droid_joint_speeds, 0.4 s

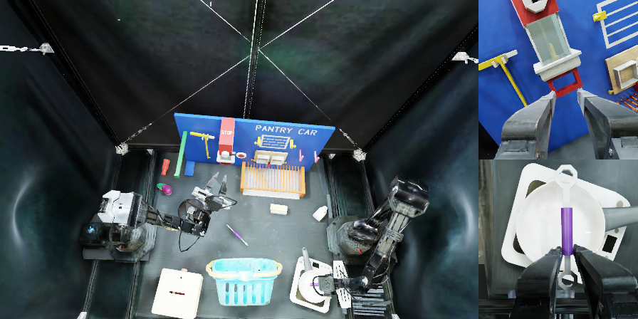R joints 66 -23 53 -29 52 81, -181 -303 101, 0 42 -91, 100 4 2, 11. L joints -2 11 40 -71 -85 56, 199 95 230, 93 -35 12, -30 -90 -31, 23. Camera -231 66 1244, 45 -4 -89, 1 -100 5

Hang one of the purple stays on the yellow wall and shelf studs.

[-0.59, -0.27, -0.13, 0.44, 0.16, -0.76, 1.00, -0.19, 0.04, -0.23, -0.04, 0.05, 0.46, 0.61]
